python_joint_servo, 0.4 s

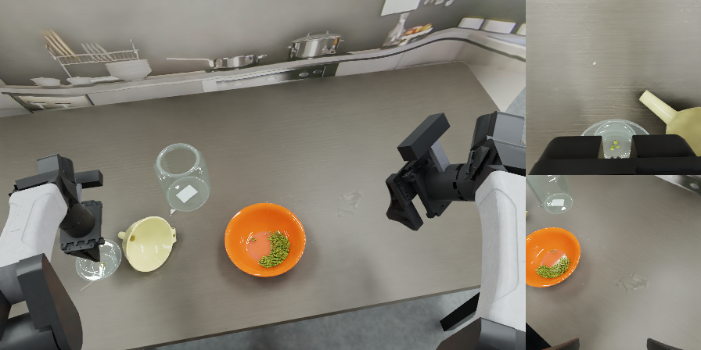R joints -29 89 88 -68 -37 -57, 318 -314 213, 55 38 -74, 58 -82 1, 74. L joints 10 120 96 -57 1 10, 387 293 50, 15 0 -99, 0 -100 0, 2. Camera -1 2 824, 57 -10 -82, -17 -99 0
right.servo_j([-0.510, 1.546, 1.538, -1.181, -0.651, -0.997])
right.gripper.move(0.074)
left.servo_j([0.174, 2.094, 1.670, -0.998, 0.025, 0.171])
left.gripper.move(0.002)

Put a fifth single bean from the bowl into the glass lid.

right.gripper.move(0.072)
left.servo_j([0.174, 2.097, 1.660, -0.990, 0.025, 0.171])
left.gripper.move(0.000)
